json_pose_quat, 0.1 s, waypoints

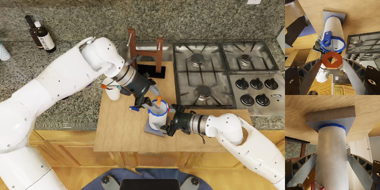R 414 -36 114, 39 82 -43, -90 43 0, 75. L 413 -35 228, -11 -67 -74, 99 -15 0, 50. Camera -3 -2 877, 57 4 -82, 3 -100 -3
{"right": {"position": [0.414, -0.036, 0.114], "rotation": [0.453, -0.450, 0.714, 0.287], "gripper": 0.075}, "left": {"position": [0.413, -0.035, 0.228], "rotation": [0.236, 0.707, 0.607, -0.277], "gripper": 0.050}}

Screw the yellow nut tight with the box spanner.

{"right": {"position": [0.413, -0.036, 0.114], "rotation": [0.453, -0.450, 0.716, 0.281], "gripper": 0.034}, "left": {"position": [0.414, -0.033, 0.223], "rotation": [0.229, 0.714, 0.603, -0.274], "gripper": 0.009}}
